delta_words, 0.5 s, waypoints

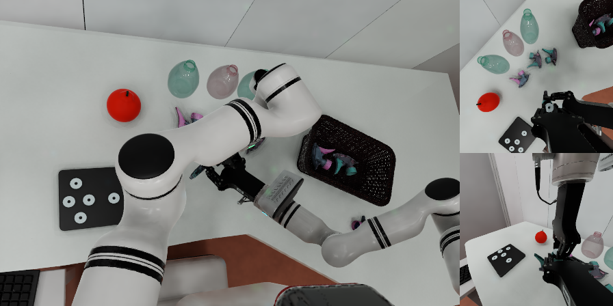R 215 723 197, -66 45 60, 67 0 74, 31. L 214 695 200, 0 100 -1, 74 -1 -67, 25. Camera 861, 32 91 28, 94 -34 0

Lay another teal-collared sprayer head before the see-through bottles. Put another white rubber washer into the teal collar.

R right 0 tipaway 0 close 31 L left 2 down 8 tipaway 1 ccw 1 close 3
